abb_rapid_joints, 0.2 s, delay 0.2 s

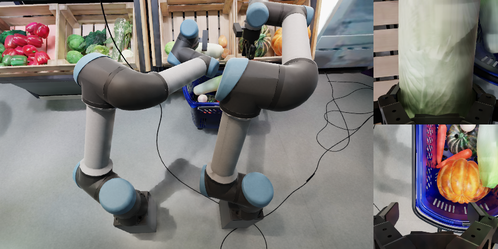R joints -197 -70 73 -84 -92 -105, 604 -311 593, -17 1 -99, 99 -3 -17, 84. L joints -217 -59 82 -146 -74 65, 757 -61 545, 59 -9 -80, -80 8 -60, 69. Camera -200 4 1271, 54 -1 -84, -4 -100 -1
T_ROB_R: MoveAbsJ [-197.5,-70.2,73.4,-83.9,-92.4,-105.4], vmax, fine, tool0;
T_ROB_R: g_MoveTo 84.4;
T_ROB_L: MoveAbsJ [-216.7,-59.2,81.9,-146.1,-73.7,64.6], vmax, fine, tool0;
T_ROB_L: g_MoveTo 69.4;

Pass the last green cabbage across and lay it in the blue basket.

T_ROB_R: MoveAbsJ [-190.1,-58.7,51.2,-66.8,-89.3,-88.3], vmax, fine, tool0;
T_ROB_R: g_MoveTo 85.0;
T_ROB_L: MoveAbsJ [-224.8,-66.0,108.0,-184.9,-63.6,70.7], vmax, fine, tool0;
T_ROB_L: g_MoveTo 29.6;
